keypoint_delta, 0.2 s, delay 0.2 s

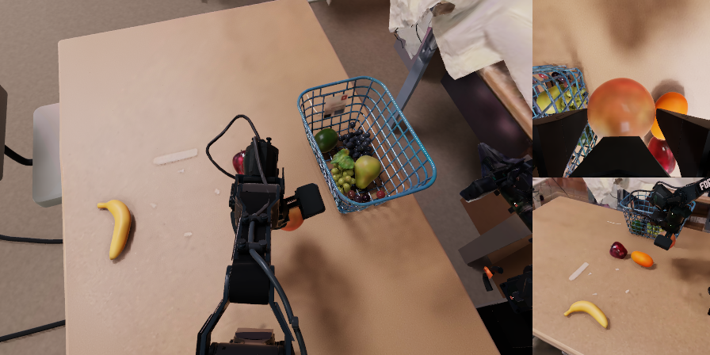R 52 702 281, 33 90 28, -90 39 -19, 74. Camera 842, 1 88 47, 100 -1 0

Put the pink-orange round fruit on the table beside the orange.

R465563472453530466527490472
